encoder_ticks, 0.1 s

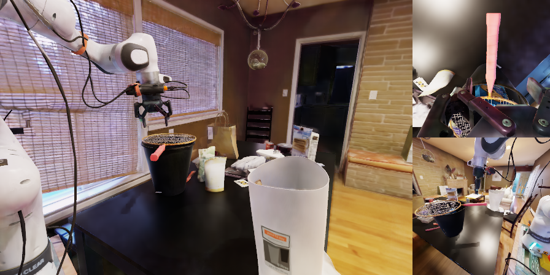R joints 1 -19 15 -127 5 116 -30, 469 148 391, 13 3 -99, -70 71 -7, 87. Camera 8 -600 539, 70 68 -22, 70 -71 1
2063,1829,2216,604,2100,3371,1703,87

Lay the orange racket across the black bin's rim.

2076,1766,2200,548,2128,3373,1669,89
